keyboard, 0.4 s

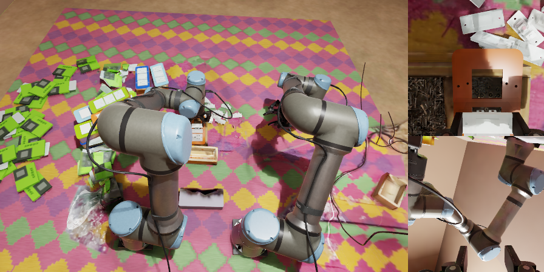R 296 817 628, -87 -19 -45, 38 31 -87, 44. L -17 982 711, 1 100 -1, 100 -1 1, 56. Camera 1062, 2 84 55, 100 -2 0

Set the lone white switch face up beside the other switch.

L> f3 x41
